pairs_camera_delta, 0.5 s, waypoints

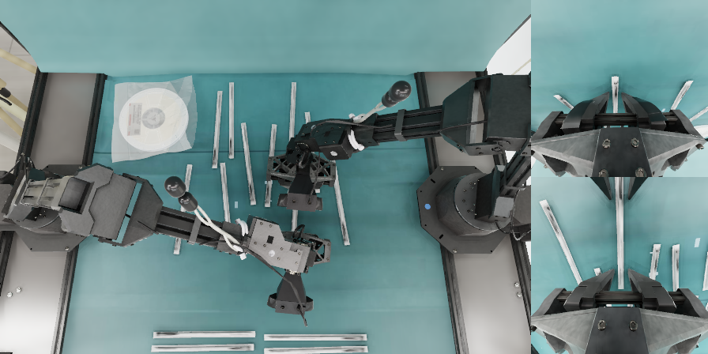R 78 25 810, -1 48 88, -99 -9 4, 26. L 64 153 771, 3 9 100, -100 -9 4, 25. Camera 796, -1 -29 -96

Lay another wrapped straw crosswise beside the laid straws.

R: position x=+0 y=+0 z=-1 grip=-22 | L: position x=+0 y=+0 z=+0 rotation rx=+0.0 ry=+0.0 rz=+0.1 grip=-20
